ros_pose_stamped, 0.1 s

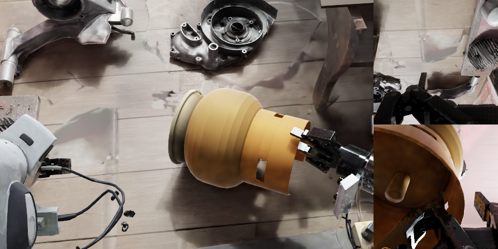R 462 -275 139, 64 75 -15, 8 13 99, 45. L 350 278 307, 46 0 -89, 2 100 1, 87. Camera -117 42 1144, 54 -6 -84, -10 -99 0
right_pose: {position: {x: 0.4621, y: -0.2746, z: 0.1390}, orientation: {x: 0.253, y: 0.714, z: 0.611, w: 0.232}}
right_gripper: {position: 0.0449}
left_pose: {position: {x: 0.3497, y: 0.2781, z: 0.3071}, orientation: {x: 0.012, y: 0.971, z: 0.000, w: 0.239}}
left_gripper: {position: 0.0871}

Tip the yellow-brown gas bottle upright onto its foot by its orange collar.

right_pose: {position: {x: 0.4660, y: -0.2695, z: 0.1388}, orientation: {x: 0.254, y: 0.713, z: 0.610, w: 0.234}}
right_gripper: {position: 0.0450}
left_gripper: {position: 0.0878}
